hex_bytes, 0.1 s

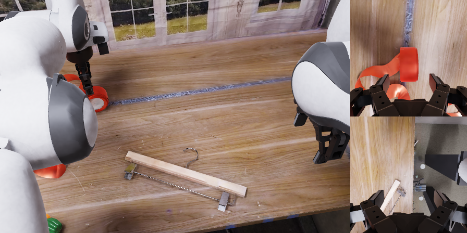R 263 555 390, 0 100 -3, 18 -3 -98, 85. L -264 738 733, 0 100 0, 30 0 -95, 68. Camera 860, 0 78 63, 100 0 0

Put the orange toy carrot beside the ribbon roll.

8008008008008008000027B98A37E67F27FD860329
